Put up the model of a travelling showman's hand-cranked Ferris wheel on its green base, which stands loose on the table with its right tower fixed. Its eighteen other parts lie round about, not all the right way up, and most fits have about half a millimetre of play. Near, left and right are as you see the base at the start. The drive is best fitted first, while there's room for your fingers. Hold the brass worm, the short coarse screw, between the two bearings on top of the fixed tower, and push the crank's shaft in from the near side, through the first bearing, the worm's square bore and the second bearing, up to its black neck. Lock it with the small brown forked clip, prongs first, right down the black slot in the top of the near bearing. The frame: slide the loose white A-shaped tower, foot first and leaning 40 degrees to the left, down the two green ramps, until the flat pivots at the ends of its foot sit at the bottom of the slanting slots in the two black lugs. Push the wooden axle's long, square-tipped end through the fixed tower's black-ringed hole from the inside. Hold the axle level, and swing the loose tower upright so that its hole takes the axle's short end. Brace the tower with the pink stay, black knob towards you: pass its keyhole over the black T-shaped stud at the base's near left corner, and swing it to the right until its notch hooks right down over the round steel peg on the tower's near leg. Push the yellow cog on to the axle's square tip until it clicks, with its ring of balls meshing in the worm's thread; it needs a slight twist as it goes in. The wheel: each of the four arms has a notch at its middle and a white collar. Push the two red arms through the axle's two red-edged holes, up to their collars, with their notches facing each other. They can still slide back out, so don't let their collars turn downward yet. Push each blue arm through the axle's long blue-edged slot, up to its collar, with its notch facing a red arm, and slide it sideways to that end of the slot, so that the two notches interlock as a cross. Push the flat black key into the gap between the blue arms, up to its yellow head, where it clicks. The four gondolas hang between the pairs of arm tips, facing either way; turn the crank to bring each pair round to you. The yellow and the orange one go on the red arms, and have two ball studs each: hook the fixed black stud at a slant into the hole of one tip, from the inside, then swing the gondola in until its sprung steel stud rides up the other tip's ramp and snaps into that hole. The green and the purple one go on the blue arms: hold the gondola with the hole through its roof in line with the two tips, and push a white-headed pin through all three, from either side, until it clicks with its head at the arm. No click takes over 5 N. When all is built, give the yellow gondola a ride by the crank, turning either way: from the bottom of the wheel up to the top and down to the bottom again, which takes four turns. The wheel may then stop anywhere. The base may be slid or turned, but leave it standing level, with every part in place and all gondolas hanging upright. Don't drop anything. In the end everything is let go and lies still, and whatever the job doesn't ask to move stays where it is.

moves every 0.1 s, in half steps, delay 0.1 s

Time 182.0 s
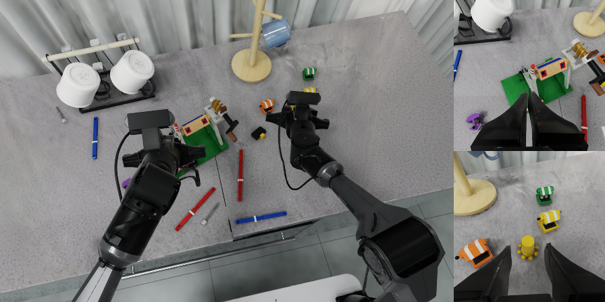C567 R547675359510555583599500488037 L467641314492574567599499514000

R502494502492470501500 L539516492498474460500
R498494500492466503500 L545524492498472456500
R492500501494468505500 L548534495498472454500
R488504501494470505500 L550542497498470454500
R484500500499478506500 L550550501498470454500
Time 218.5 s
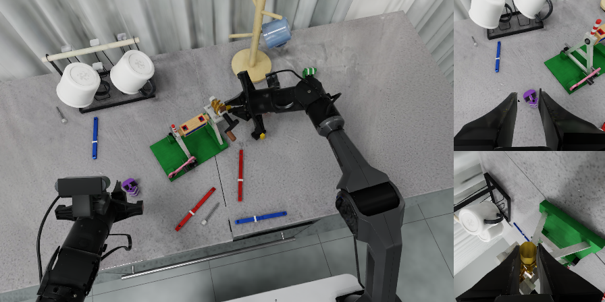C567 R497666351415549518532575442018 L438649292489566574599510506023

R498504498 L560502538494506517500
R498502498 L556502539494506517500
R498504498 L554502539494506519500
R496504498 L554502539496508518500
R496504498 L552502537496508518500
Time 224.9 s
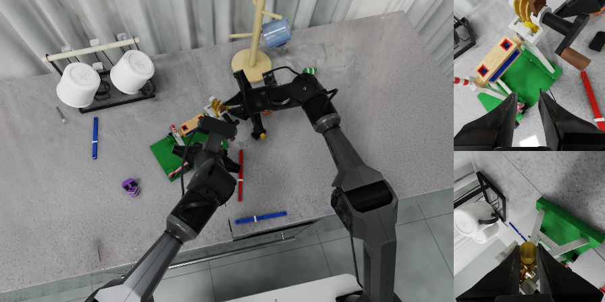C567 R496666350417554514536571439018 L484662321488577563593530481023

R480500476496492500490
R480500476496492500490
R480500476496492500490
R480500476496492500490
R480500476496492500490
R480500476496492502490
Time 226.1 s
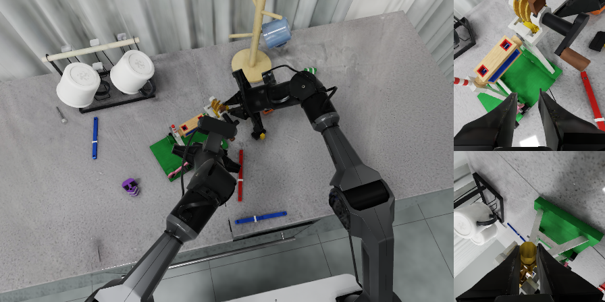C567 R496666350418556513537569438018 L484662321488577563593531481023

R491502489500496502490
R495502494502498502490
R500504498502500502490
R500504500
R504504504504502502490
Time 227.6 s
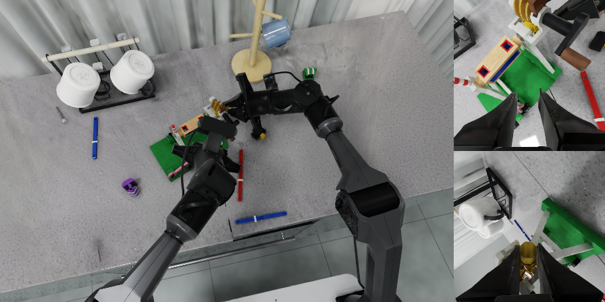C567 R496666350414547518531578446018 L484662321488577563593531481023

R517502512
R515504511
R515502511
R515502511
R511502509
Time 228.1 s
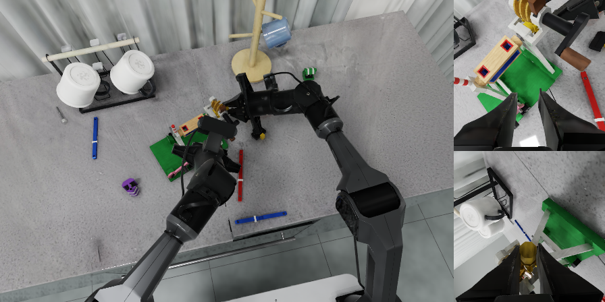C567 R496666350413546518531579446018 L484662321488577563593531481023

R511502507
R509502507
R509502507
R509502507
R509502505
R507502505
R505502506
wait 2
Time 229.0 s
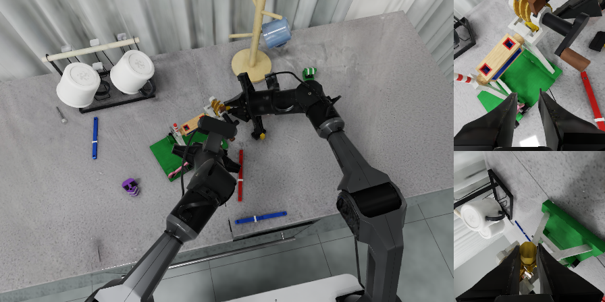C567 R497666351414546519531579447018 L484662321488577563593531481023

R500502500500500500516 L491502471496508496500
R500502500500500500516 L480504444489516495500
R500502500500500500512 L477500428485520491500
R514494495 L475500426485522489500
R527484489500500498500 L475508424483522488500
R537480486502500496500 L477516428483522488500
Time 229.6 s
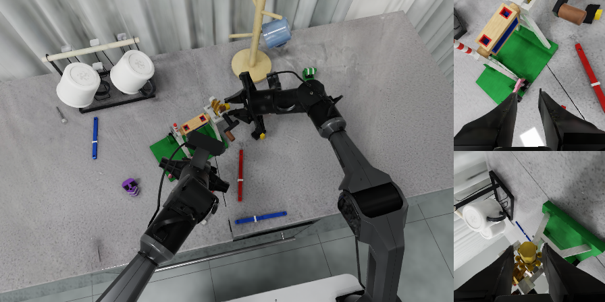C567 R498665351414546520530579446032 L479662308496582557591526468023

R542480482503498494500 L477526430483522488500
R546484477507496489500 L479534430481524486500
R544488478507494487500 L481536433481522486500
R546492475512494481500 L483542433481522486500
R549496471516494476500 L486548435480522484500
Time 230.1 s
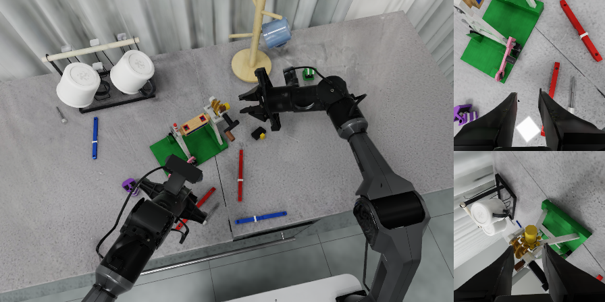C567 R508658349416549522533580450032 L471667293509589545586516452023

R549498471520494474500 L488552437480522484500
R549500471522494474500 L492558438480520484500
R552502473521494472500 L494562440480520484500
R550506477519496472500 L496562442480518482500
R558506474525496467500 L504544463487510485500
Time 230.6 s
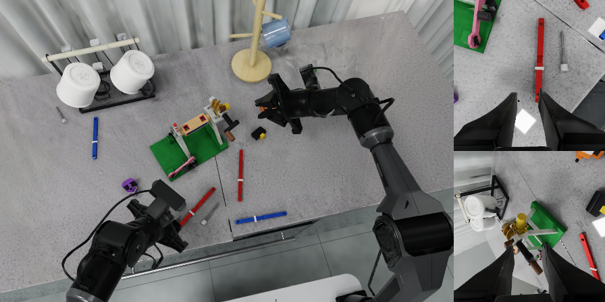C567 R518652342423558526548580463032 L464676279520592532578505437023

R566506472529496463500 L515526485491504487500
R572506473532496461500 L518514496493498489500
R576506477534498459500 L518512498493496489500
R576510479534498459500 L520512498491496489500
R576514481534498459500 L518514498491494489500
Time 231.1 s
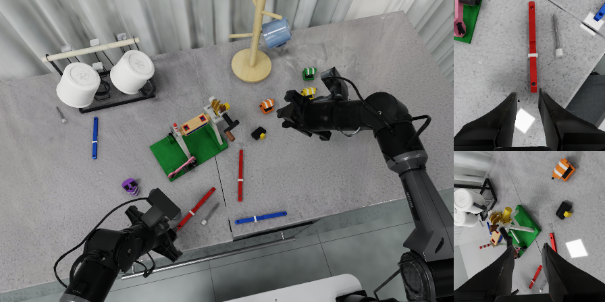C567 R531647332436568536567572482032 L464678276524592530574502433023

R577516484534498459500 L516514498493496491500
R577518486534500457500 L510512499493498495500
R577520490534500457500 L506510499
R578522492534500457500 L502506498
R578524496536500454500
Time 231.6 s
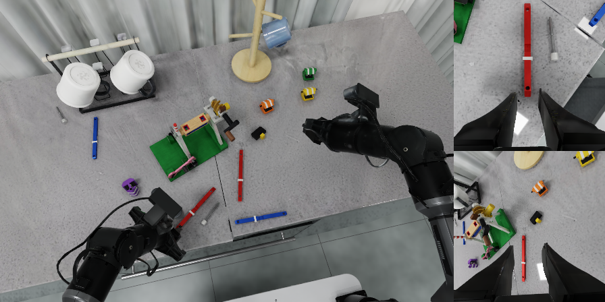C567 R545644323451571551583556501032 L466680276527592527576497435023

R578524498536500454500
R578524500536500454500
R581524502536498454500
R560524514525500465500
R556524517523500468500
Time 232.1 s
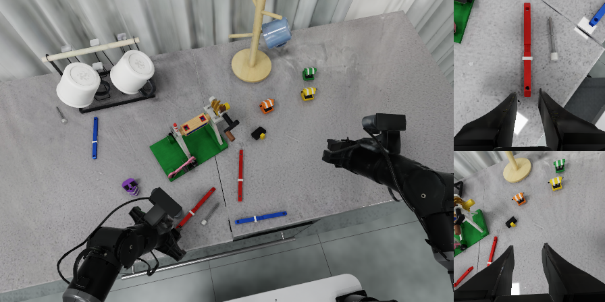C567 R558644315466567566593532515032 L466680276527592527576497435023

R554524519521502468500
R556524519521502468500
R545522524516502474500
R541524526514504477500
R537524529512504479500
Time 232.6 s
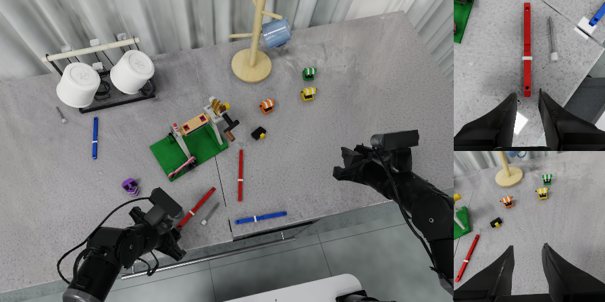C567 R565644312474562574596517520032 L466680276527592527576497435023

R537522529512504481500
R537522529510504481500
R535520529510504483500
R535520529510504483500
R535522527510504483500
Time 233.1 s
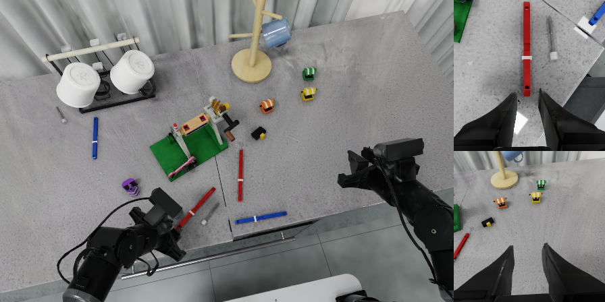C567 R569645311477559578597508522032 L466680276527592527576496435023

R531522529507504485500
R527522532503504488500
R523520532501506490500
R521520532499506492500
R521522532499506494500
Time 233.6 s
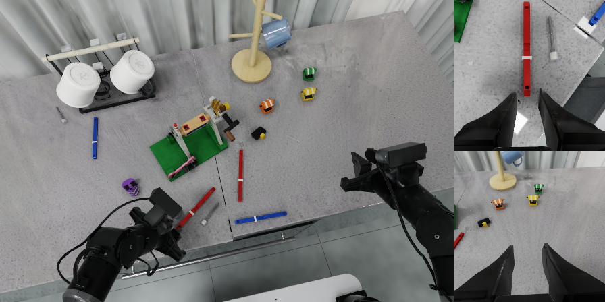C567 R570645310478556580597503524032 L466680276527592527576496435023

R521522532499506492500
R519522530499506494500
R512518521498504496500
R507510511
R502504504
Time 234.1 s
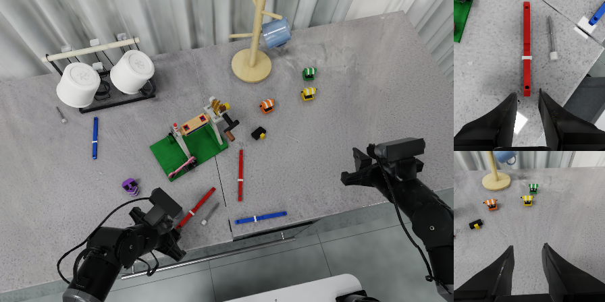C567 R573647314482557580598501521032 L466680276527592527576496435023

hold
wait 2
L502512504
L505524508
L503522508
L503526510
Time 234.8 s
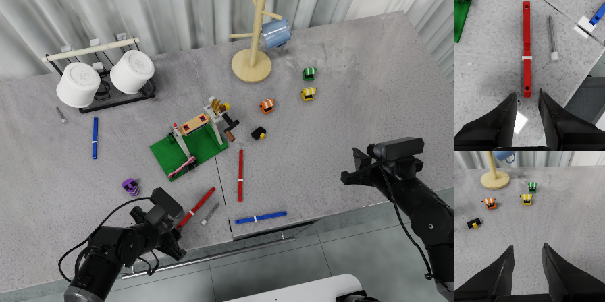C567 R573648314482557580598501521032 L466681276527592526575496434023

L503528508
L505530508
L502522504
L504520504
L506522503
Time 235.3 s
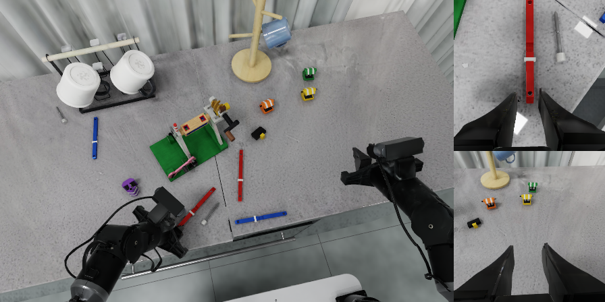C567 R573648314482557580598501521032 L466685278527592527576496435023

L506524503
L506524503
L506518501
L504514500
L504510500
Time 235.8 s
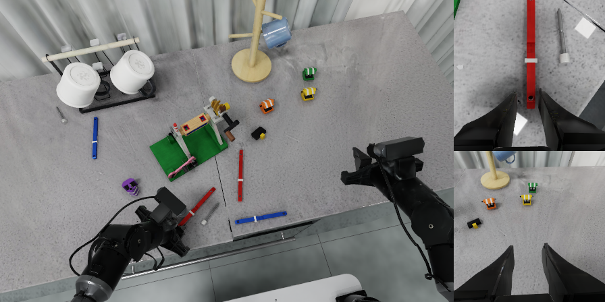C567 R573647314482557580598501521032 L466688279527592527576496435023

L504508498
L504508498
L504508498
L502506500
hold
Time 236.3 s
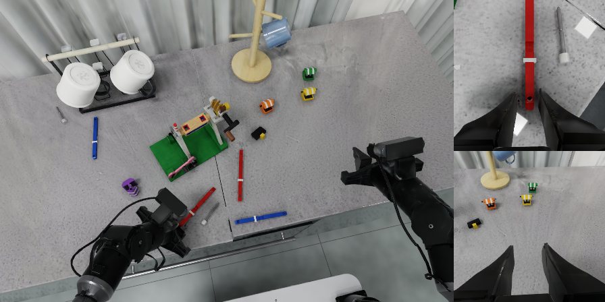C567 R573647314482557580598501521032 L467689278527592527576496435023

hold
hold
hold
L500500500500498500476
L500500500500498500476
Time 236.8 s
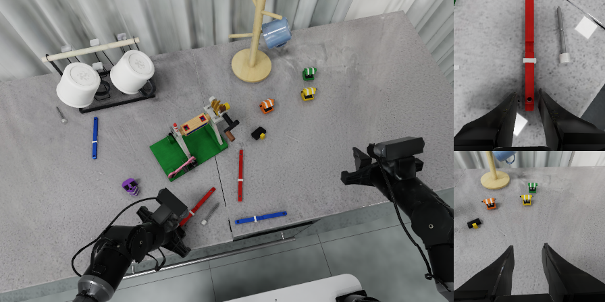C567 R573647314482557580598501521032 L467689278527592527576497435016

L500500500500498500490
L498500500500498500491
L498500500500500500491
L498500500
L498500498
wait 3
R477490494 L500476500
R453480489 L500452502502498498491
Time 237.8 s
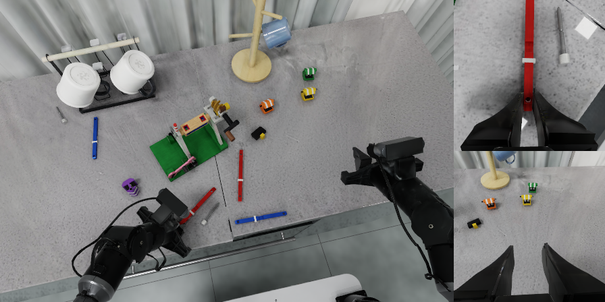C567 R572647314482557580598501522032 L467689278527592527576496435009

R438474486 L503426508503488492491
R438468486 L506408516507480485491
R434470486502506502500 L508402523508470479491
R430472487502506502500 L509402527509464473491
R429476491502506500500 L509412527507466473491
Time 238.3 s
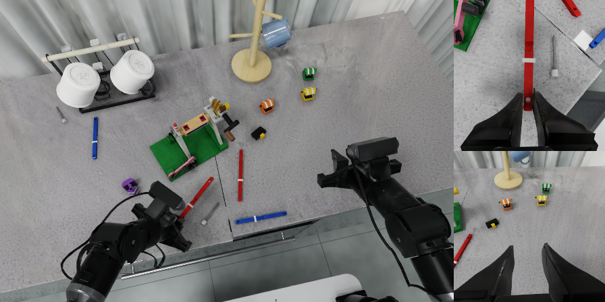C567 R558644311481559579597501522032 L468677280531590532583491444009

R427482495502506498500 L508420525507468473491
R432488499502506498500 L510426523506472475491
R432494503502506496500 L510430523506474475491
R432498505502506496500 L510430523506476475491
R430500507503506494500 L510430523506476475491
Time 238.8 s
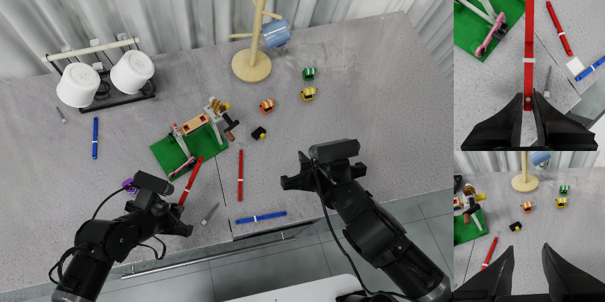C567 R539641309480559578598504522032 L470666285536584540590480462009

R457498508505506491500 L510440517506482479491
R459502512505506491500 L510440517504482480491
R453504515507506491500 L510436519504480478491
R443506516507506491500 L510430523505478473491
R463502514507506491500 L508442519506482479491
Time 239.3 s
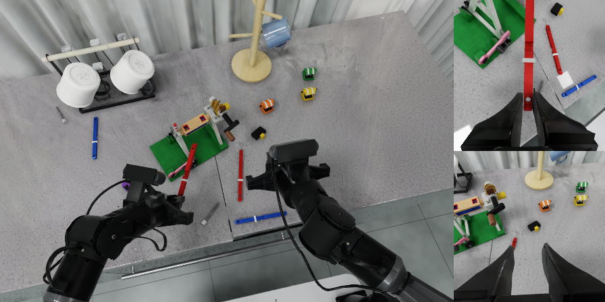C567 R523644309480561577598505521032 L471658288539580545592469475009

R493494513509508491500 L510434523503478474491
R517486512509508491500 L513422529503472468491
R525482512511508491500 L515412535500468460491
R527480511511506489500 L516414537498466458491
R527482509511506489500 L516420537496468456491
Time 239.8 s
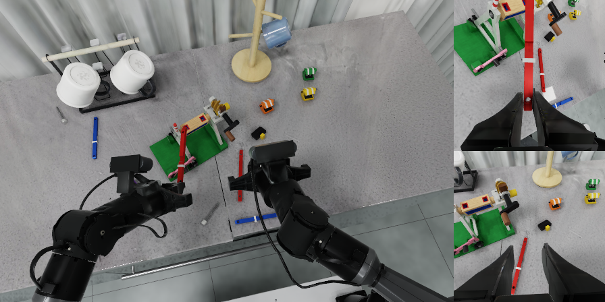C567 R517646309480562576598506521032 L473648292544573552588453492009

R527484511511506489500 L516422537496468456491
R523484510509504491500 L516422539494470456491
R517488504506502495500 L516422539494470454491
R510490503 L516424537492472455491
R508494501 L515426535492472455491
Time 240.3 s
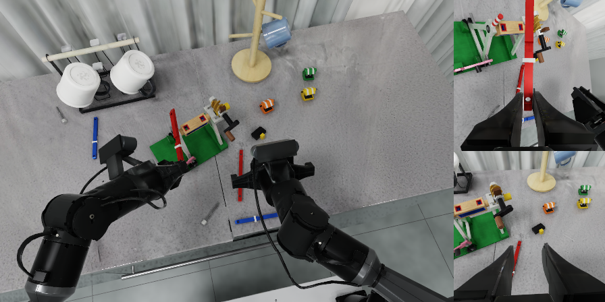C567 R519645310484560579598501520032 L475638299550565557572432515009

R506496501 L515428535489472453491
R504498502 L515428535489474453491
L517430532489474453491
L517430532489476453491
L517432530487476453491
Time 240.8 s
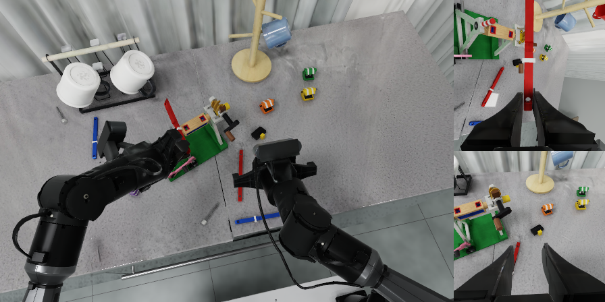C567 R520644311484559579598501519032 L478630306554558560547419536009

L515434531487478453491
L515436529485478451491
L515436529485478451491
L517438529485480451491
L517440527483480451491
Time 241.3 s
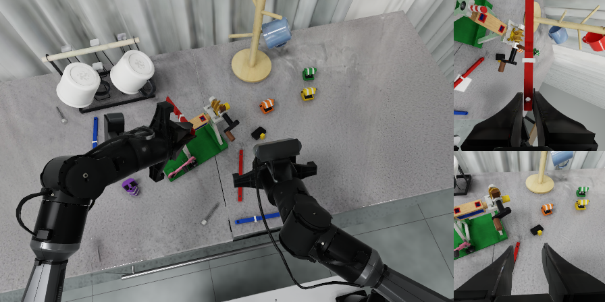C567 R520644311484559579598501519032 L481625314559553561517418554009

L516442525483482451491
L514442523481482452491
L514444523481484454491
L516444521481484454491
L516446521481484454491
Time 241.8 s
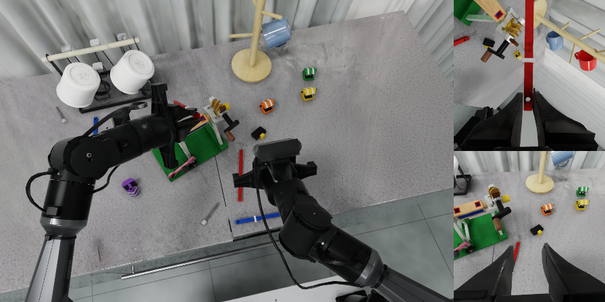C567 R520644311484559579598501519032 L483624321563548561488429569009

L516448519479484452491
L516450519479484452491
L516450517477486452491
L516452517477486454491
L515452515477486454491
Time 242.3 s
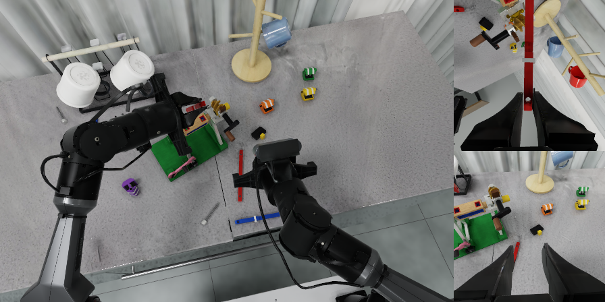C567 R520644311484559579598501519032 L486625328567545560463451579009

L515456511480488458491
L513456505484492463491
L510452501491494469491
L508450495500496476491
L507454491502498482491
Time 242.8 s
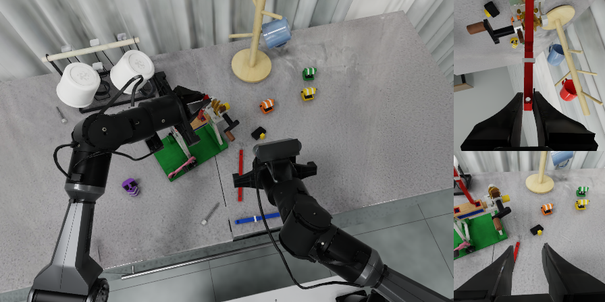C567 R520644311484559579598501519032 L488628333569543558449473581009

L505460491505500485491
L503464494507498487491
L501464494507498487491
L501458492507498489491
L501454490507500489491
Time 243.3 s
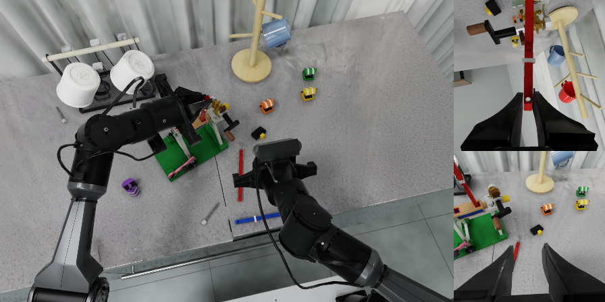C567 R520644311484559579598501519032 L488630334570542558447476581009

L503454488507500491491
L503454488507500491491
L503454488507500491491
L503452488507500491491
L503456488507500491491
L503458488507500493491
L503466490506500495491
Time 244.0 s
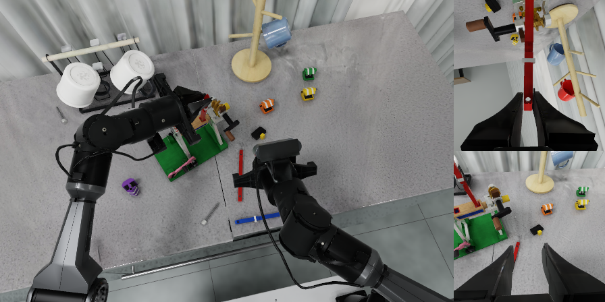C567 R520644311484559579598501519032 L488628333571540558446477581009

L502480496
L500490500
L500494502
L500496502
hold
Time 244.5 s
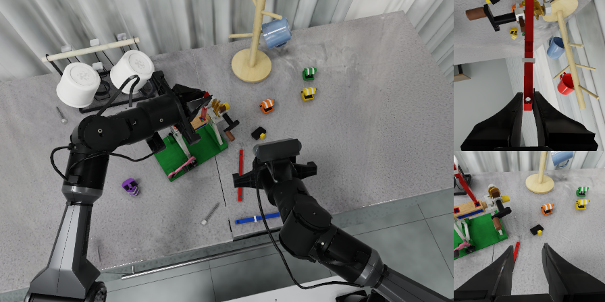C567 R520644311484559579598501519032 L488625332572538559446476581009

hold
hold
L498510502502496500491
L496518502502494500491
L496518500
L498516500
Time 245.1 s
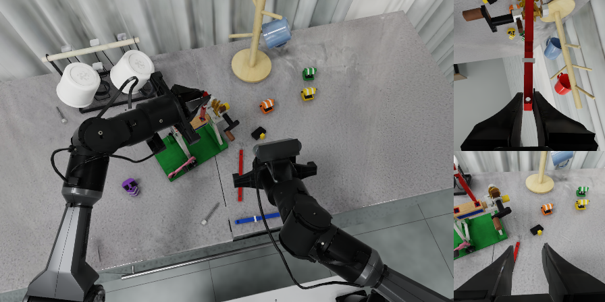C567 R520644311484559579598501519032 L487626333570537561444476579009

L500512498
L500514498
L500514498
L500516500
L500516500
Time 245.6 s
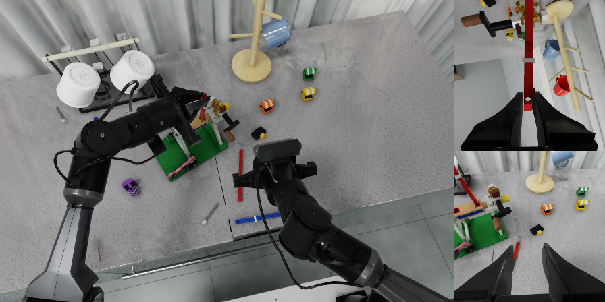C567 R520644311484559579598501519032 L487628333570536562443476579009

L498518500
L498522500
L500520498
L500520498
L500520500
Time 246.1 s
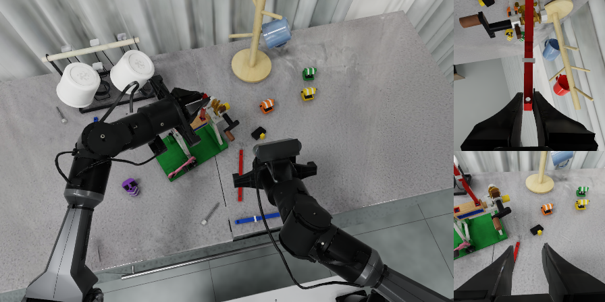C567 R520644311484559579598501519032 L487628333570535562443475578009

L500520500
L502520500
L502520500
L500520500
L500518500
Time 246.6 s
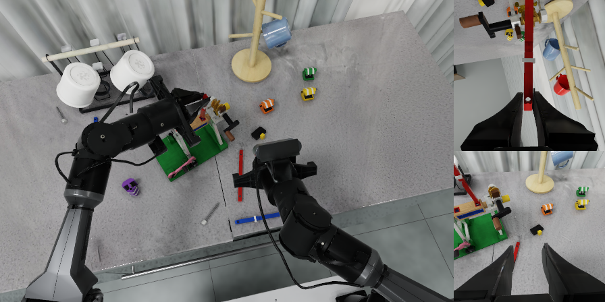C567 R520644311484559579598501519032 L487628333570535562443474578009

L500510500498500500491
L498500500
L498492498500500500491
L498486498502500498491
L498486498
L498486498
L498486498
L498486498
L498486498
L500486498
L500488498
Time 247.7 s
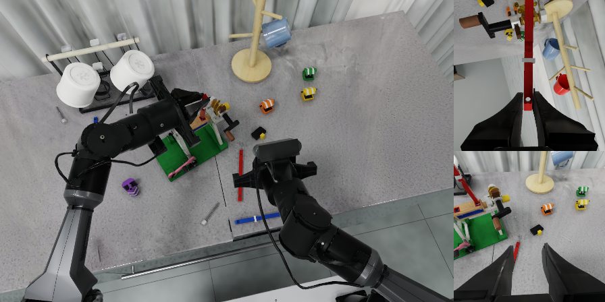C567 R520644311484559579598501519032 L487628333570535562443474578009

L500488498
L502492496
L502494496
L502498498
L502496498
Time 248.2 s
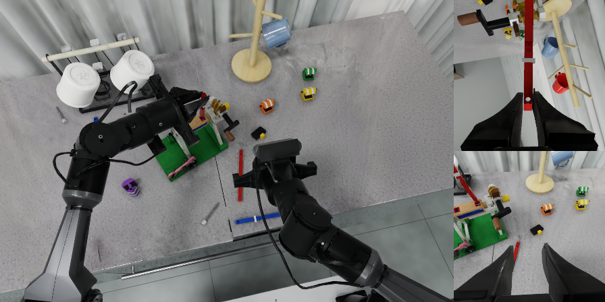C567 R520644311484559579598501519032 L487627333570534563443474578009

L502496498
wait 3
L498498504492500499491
L497500508485502495491
L493506515479502492491
L491518515483500496491
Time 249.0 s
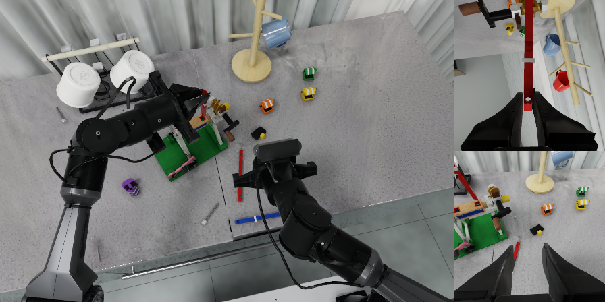C567 R520644311484559579598501519032 L487624333572534561443478579009

L491522513488498499491
L495518509
L495512507
L495512507
L495512507
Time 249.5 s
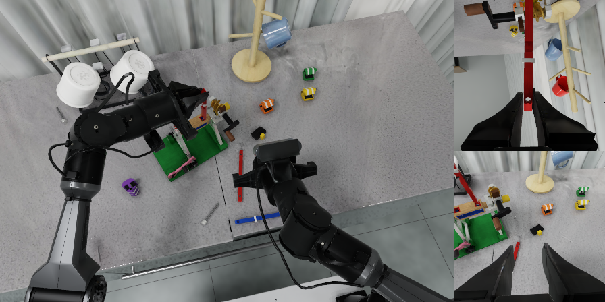C567 R520644311484559579598501519032 L486625334573536559443484581009

L497510506
L496508504
L498502502
hold
hold
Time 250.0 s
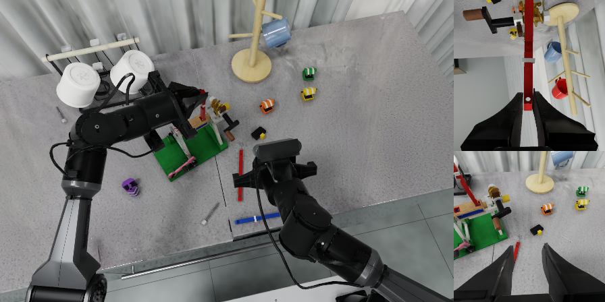C567 R520644311484559579598501519032 L486627335572537559443484580009

L500500502
L498500502
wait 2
L500504502
L500506502
L498510502
L498514504
L498516504
L498516504
L500510502
L500506500
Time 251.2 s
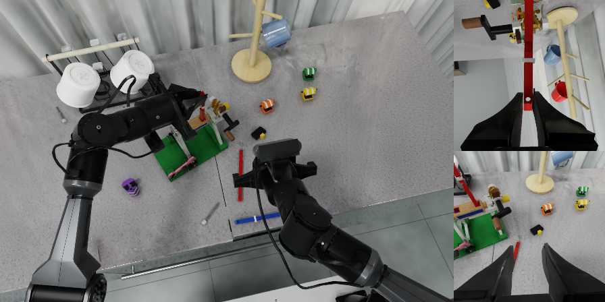C567 R520644311484559579598501519032 L485630335572538559443484580009

hold
hold
hold
L502496498
L502496498
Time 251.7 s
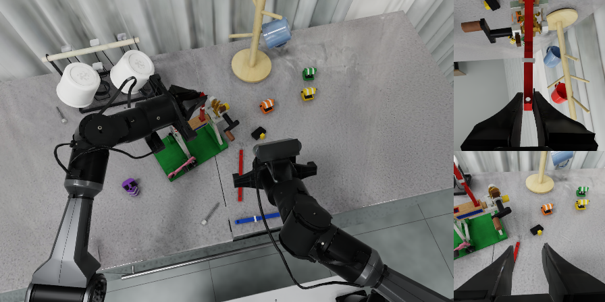C567 R520644311484559579598501519032 L485631336572538559443484580009

L502494498
L502494498
L502496498
L502496498
L502496498
L502496498
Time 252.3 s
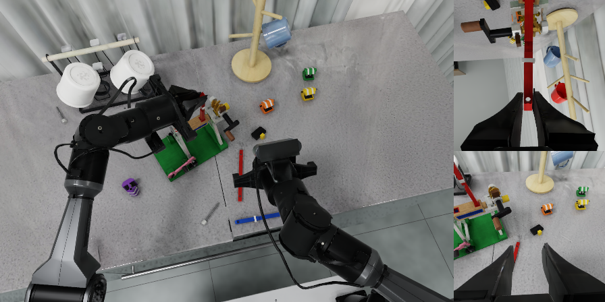C567 R520644311484559579598501519032 L485631336572538559442484580009

hold
hold
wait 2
L500506498502500504491
L502512496505500506491
L501516494507500507491
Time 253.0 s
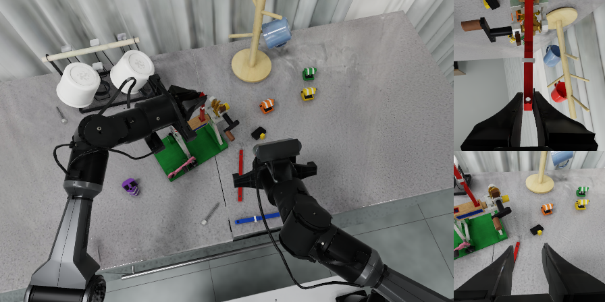C567 R520644311484559579598501519032 L485630335571537559442484580009

L502516496505500508491
L500518500503500506491
L498522502
L496526504
L496522504
